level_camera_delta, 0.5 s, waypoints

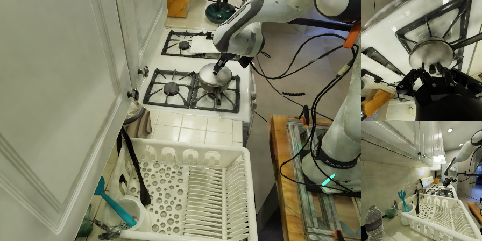R 175 743 967, -26 94 22, -54 5 -84, 43. Camera 852, 0 75 66, 100 0 0

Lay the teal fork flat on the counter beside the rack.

R491461487500500501499
